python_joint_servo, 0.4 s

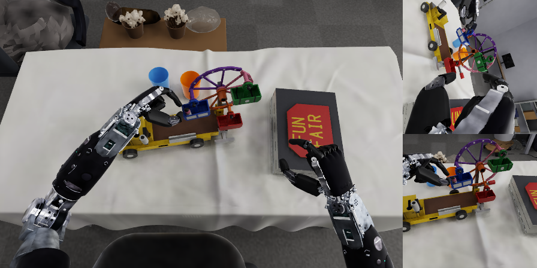R joints 3 -37 -3 -129 24 -4 3, 319 -216 219, 71 66 -23, 46 -19 87, 47, tips 28 6 146, 17 74 142, 2 26 75, -14 30 76, -32 34 79. L joints -54 31 -30 -87 2 48 -23, 452 25 179, 14 -83 -54, 99 13 6, 16, tips -16 30 138, -5 69 135, 6 33 70, 22 35 69, 39 39 69. Camera 112 -23 772, 42 0 -91, -1 -100 0
right.servo_j([0.054, -0.638, -0.045, -2.250, 0.417, -0.078, 0.048])
right.gripper.move(0.047)
right.move_thumb(0.028, 0.006, 0.146)
right.move_index(0.017, 0.074, 0.142)
right.move_middle(0.002, 0.026, 0.075)
right.move_ring(-0.014, 0.030, 0.076)
right.move_little(-0.032, 0.034, 0.079)
left.servo_j([-0.949, 0.532, -0.523, -1.524, 0.028, 0.840, -0.394])
left.gripper.move(0.016)
left.move_thumb(-0.016, 0.030, 0.138)
left.move_index(-0.005, 0.069, 0.135)
left.move_middle(0.006, 0.033, 0.070)
left.move_ring(0.022, 0.035, 0.069)
left.move_little(0.039, 0.039, 0.069)

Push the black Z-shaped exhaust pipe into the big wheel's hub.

right.servo_j([-0.026, -0.654, 0.015, -2.245, 0.439, -0.059, 0.081])
right.gripper.move(0.043)
left.servo_j([-0.935, 0.586, -0.524, -1.563, 0.087, 0.841, -0.367])
left.gripper.move(0.026)
left.move_thumb(-0.016, 0.029, 0.139)
left.move_index(-0.005, 0.070, 0.136)
